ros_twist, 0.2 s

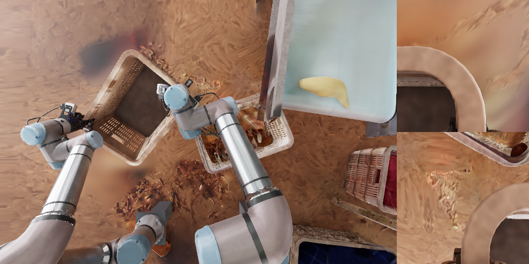R 707 85 472, 40 6 -92, -69 68 -25, 24. L 591 598 415, 36 -3 -93, 65 73 23, 24. Camera 421 -38 1290, 10 6 -99, -2 -100 -6

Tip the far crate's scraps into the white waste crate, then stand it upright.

right_twist: {linear: {x: 0.005, y: 0.113, z: -0.272}, angular: {x: 0.03, y: 0.61, z: -0.08}}
right_gripper: {position: 0.000}
left_twist: {linear: {x: 0.022, y: 0.122, z: -0.192}, angular: {x: 0.03, y: 0.61, z: -0.08}}
left_gripper: {position: 0.000}
